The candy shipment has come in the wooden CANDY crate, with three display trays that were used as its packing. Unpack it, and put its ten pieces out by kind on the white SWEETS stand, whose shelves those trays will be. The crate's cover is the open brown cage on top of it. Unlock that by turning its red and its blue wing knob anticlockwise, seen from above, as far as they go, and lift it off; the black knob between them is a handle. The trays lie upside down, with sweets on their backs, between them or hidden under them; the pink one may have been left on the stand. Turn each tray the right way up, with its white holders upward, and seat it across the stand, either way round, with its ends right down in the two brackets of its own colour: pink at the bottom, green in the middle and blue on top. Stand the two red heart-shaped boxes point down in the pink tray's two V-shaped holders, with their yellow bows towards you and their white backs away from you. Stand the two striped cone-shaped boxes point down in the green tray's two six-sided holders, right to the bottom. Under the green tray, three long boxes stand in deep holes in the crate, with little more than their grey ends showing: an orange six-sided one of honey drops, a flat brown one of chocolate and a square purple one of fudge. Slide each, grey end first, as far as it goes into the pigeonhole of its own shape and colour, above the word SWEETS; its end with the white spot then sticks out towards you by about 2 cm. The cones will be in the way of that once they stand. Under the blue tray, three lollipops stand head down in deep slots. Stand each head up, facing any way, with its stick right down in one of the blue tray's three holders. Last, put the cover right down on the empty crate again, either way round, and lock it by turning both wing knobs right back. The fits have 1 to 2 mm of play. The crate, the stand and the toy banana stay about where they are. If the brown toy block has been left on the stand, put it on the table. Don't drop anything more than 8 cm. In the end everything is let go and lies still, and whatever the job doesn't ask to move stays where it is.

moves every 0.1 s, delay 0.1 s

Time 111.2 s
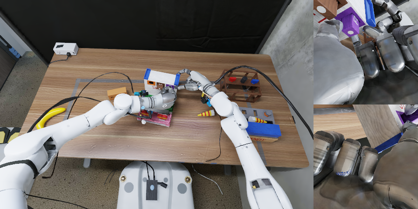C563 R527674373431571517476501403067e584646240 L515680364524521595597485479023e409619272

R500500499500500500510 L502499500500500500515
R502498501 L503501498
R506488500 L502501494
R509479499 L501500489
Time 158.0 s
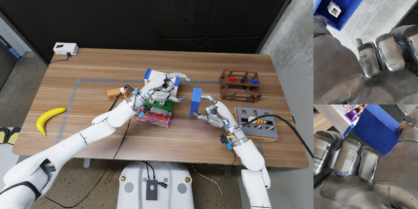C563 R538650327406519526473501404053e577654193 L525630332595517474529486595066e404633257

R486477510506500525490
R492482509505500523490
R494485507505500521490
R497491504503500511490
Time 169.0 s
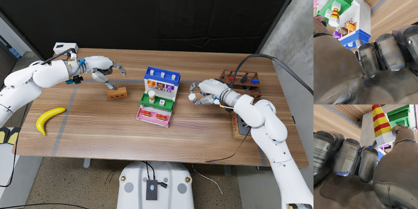C563 R535663345465593509510513401032e599640226 L453652357532594488535500594067e382598257

R441500515498495524490 L497499500e500505497
R444498515497495524490 L500503498
R455501515498497521490 L500506497
R463503513498497518490
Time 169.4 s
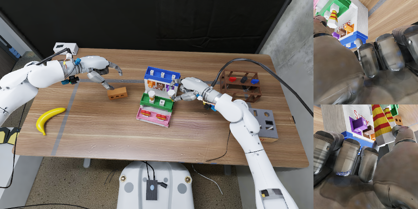C563 R513664351436577504512515402032e587646234 L452652357532594488535500594067e381598256

R480511508498498510490
R493516505500500504490
R501510503
R501505501
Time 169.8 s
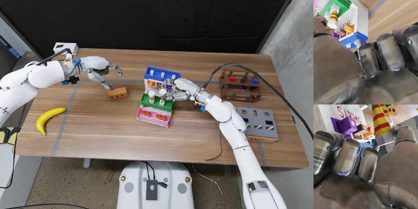C563 R507669353429570502512515402032e581648238 L452651357532594488535500594067e381598256

hold
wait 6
R500502500500500499490
R500505498
R499510498
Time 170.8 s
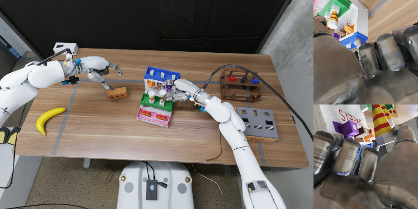C563 R508669353429571502512516402032e581648238 L452652357532594488535500594067e381598256

R499514498
R499517498
R499515499
R499512500
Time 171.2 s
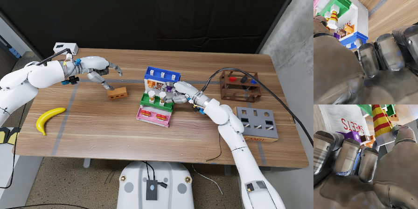C563 R508675353429571502512516402032e580648238 L452652357532594488535500594067e381598256

R500510500
R500505500
R499502500
hold
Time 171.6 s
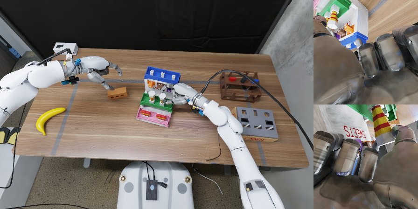C563 R508677353429571502512515402032e580648239 L452652357532594488535500594067e381598256

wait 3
R500501499
R501502499
R501502499499499500520
R501502499499499500520
R501500500500500500511
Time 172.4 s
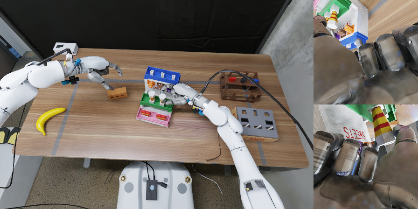C563 R508678352429571501513515402044e580648239 L452652357532594488535500594067e381598256

hold
R504492500
R507484500
R519476498500501496500
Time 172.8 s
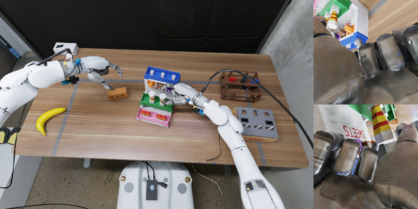C563 R509675353429571501513515402045e582648238 L452652357532594488535500594067e381598256

R529474495500502492500
R545485488499504485500
R556499482498506480500
R560512480498506479496
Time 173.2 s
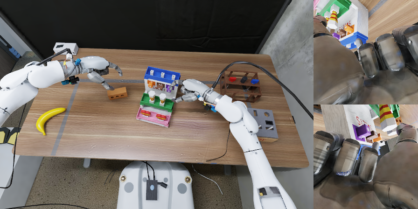C563 R525668349445583503510510401045e591645231 L452652357532594488535500594067e381598256

R559519479498506480500
R559522479498505481495
R559521478498505482500
R560519479498505482500
